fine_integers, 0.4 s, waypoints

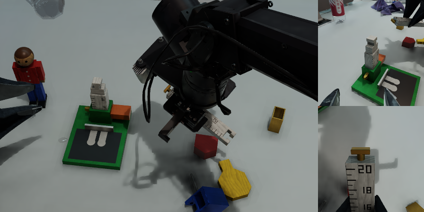R 399 -55 91, 33 4 -94, 77 -59 24, 22. L 396 207 100, 45 -87 -21, -89 -46 -1, 44. Camera -31 -29 623, 63 5 -77, 7 -100 0
39890,-5546,9098,26607,13627,4845,2182,39564,20715,9967,17323,-10685,14127,4425

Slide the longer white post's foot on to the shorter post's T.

38597,350,13371,23676,11145,13541,0,39442,20710,9749,17327,-10611,14049,4524
